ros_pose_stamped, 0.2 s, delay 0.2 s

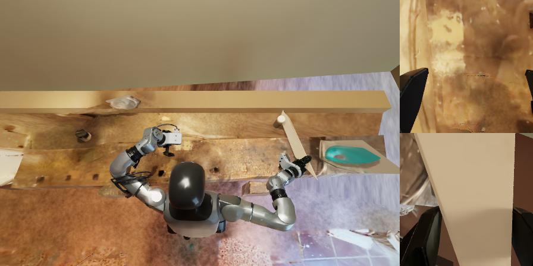R 204 -499 120, 52 -78 -33, 43 -10 90, 51. L 259 108 102, -1 -42 -91, -100 1 1, 81. Camera -40 -36 1045, 37 2 -93, 4 -100 -1
right_pose: {position: {x: 0.2039, y: -0.4994, z: 0.1203}, orientation: {x: 0.737, y: 0.352, z: 0.082, w: 0.571}}
right_gripper: {position: 0.0506}
left_pose: {position: {x: 0.2591, y: 0.1081, z: 0.1019}, orientation: {x: 0.686, y: -0.694, z: 0.150, w: 0.157}}
left_gripper: {position: 0.0809}

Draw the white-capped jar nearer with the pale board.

right_pose: {position: {x: 0.2104, y: -0.4691, z: 0.1266}, orientation: {x: 0.705, y: 0.414, z: 0.133, w: 0.561}}
right_gripper: {position: 0.0352}
left_pose: {position: {x: 0.2591, y: 0.1081, z: 0.1019}, orientation: {x: 0.686, y: -0.694, z: 0.149, w: 0.158}}
left_gripper: {position: 0.0818}
